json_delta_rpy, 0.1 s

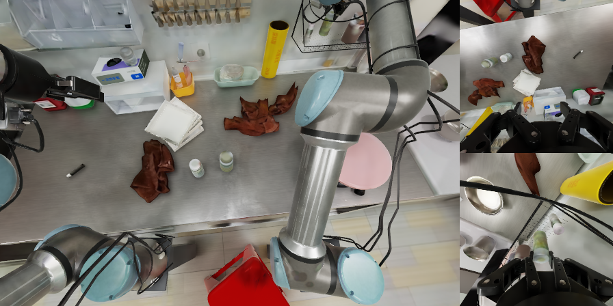R 901 -394 319, 33 -43 -84, 77 64 -3, 37. L 376 357 415, 47 -1 -88, 3 100 1, 87. Camera 77 10 746, 43 1 -90, 1 -100 0

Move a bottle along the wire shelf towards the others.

{"right": {"rotation": {"roll": 0.0, "pitch": -0.2, "yaw": -0.1}, "grip": 0.00}}
